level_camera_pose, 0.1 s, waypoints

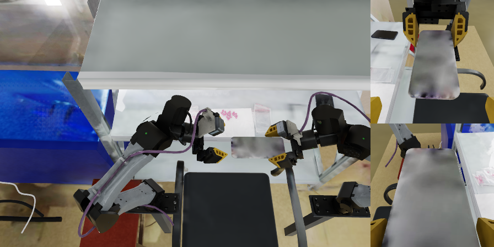R 243 778 361, -89 46 2, 3 1 100, 78. L 89 730 366, 92 38 -1, -1 -2 -100, 93. Camera 993, -3 86 50, 100 3 0
R561695340411546502503501600078 L522683342592538499499498400093

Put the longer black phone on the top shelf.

R561694340411545502502501600037
